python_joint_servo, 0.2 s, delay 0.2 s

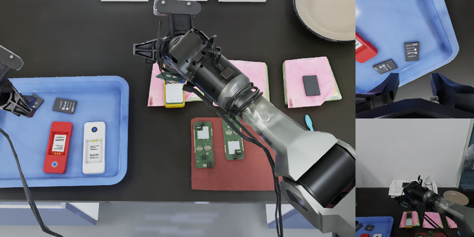R joints 41 118 -107 -17 53 48, 434 15 173, 56 15 -82, -5 99 15, 61. L joints 17 98 -60 -23 39 65, 375 357 94, 42 -12 -90, 51 85 13, 51. Camera 5 -2 854, 38 1 -93, 0 -100 -1
right.servo_j([0.721, 2.061, -1.866, -0.303, 0.924, 0.838])
right.gripper.move(0.061)
left.servo_j([0.298, 1.705, -1.052, -0.393, 0.676, 1.129])
left.gripper.move(0.051)

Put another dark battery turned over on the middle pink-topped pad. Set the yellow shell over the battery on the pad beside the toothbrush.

right.gripper.move(0.062)
left.servo_j([0.322, 1.793, -1.039, -0.461, 0.644, 1.200])
left.gripper.move(0.052)
